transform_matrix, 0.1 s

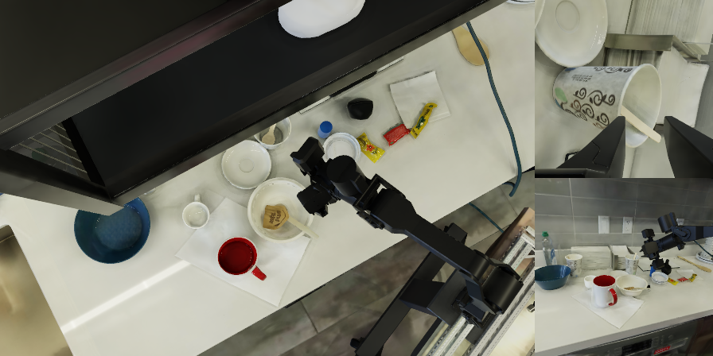R 541 14 170, 82 3 -57, 57 -2 82, 21. Camera 466 217 1358, 8 -11 -99, -78 -62 0
matrix: -0.015 0.567 0.823 0.541 0.999 -0.023 0.034 0.014 0.038 0.823 -0.567 0.170; gripper: 0.021

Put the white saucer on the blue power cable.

matrix: -0.199 0.656 0.728 0.559 0.977 0.189 0.097 0.019 -0.074 0.731 -0.679 0.137
